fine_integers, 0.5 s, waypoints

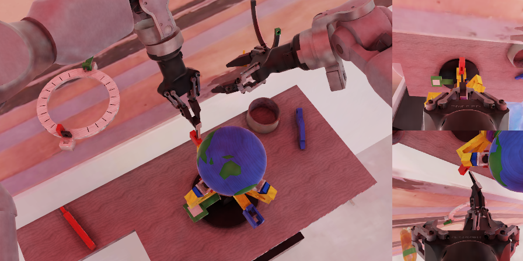R 591 70 164, -9 82 -57, -91 17 38, 102. L 523 110 88, -35 -39 -85, 73 -68 1, 13. Camera 99 29 882, 45 8 -89, 18 -98 0
59135,7027,16386,-13807,20252,11278,10180,52349,11006,8754,25877,11267,-7279,1346

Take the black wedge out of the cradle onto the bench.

59134,7018,16380,-13806,20256,11287,10169,51261,17367,14688,19769,15650,-9211,0
